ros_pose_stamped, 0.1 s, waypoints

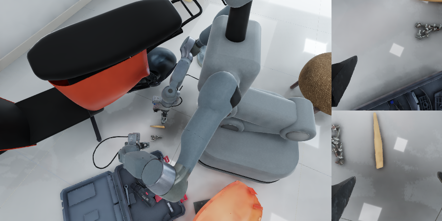R 268 39 100, 12 2 -99, 18 -98 0, 101. L 360 275 149, 13 -51 -85, -97 -25 0, 101. Camera 94 626 1244, 13 -49 -86, -96 -27 1
right_pose: {position: {x: 0.2682, y: 0.0390, z: 0.1003}, orientation: {x: -0.994, y: -0.091, z: -0.060, w: 0.005}}
right_gripper: {position: 0.1013}
left_pose: {position: {x: 0.3603, y: 0.2748, z: 0.1490}, orientation: {x: 0.762, y: -0.587, z: 0.217, w: 0.169}}
left_gripper: {position: 0.1014}

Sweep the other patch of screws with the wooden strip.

right_pose: {position: {x: 0.2697, y: 0.0355, z: 0.1075}, orientation: {x: -0.994, y: -0.091, z: -0.058, w: 0.005}}
right_gripper: {position: 0.1014}
left_pose: {position: {x: 0.3611, y: 0.2751, z: 0.1486}, orientation: {x: 0.762, y: -0.586, z: 0.217, w: 0.170}}
left_gripper: {position: 0.1010}
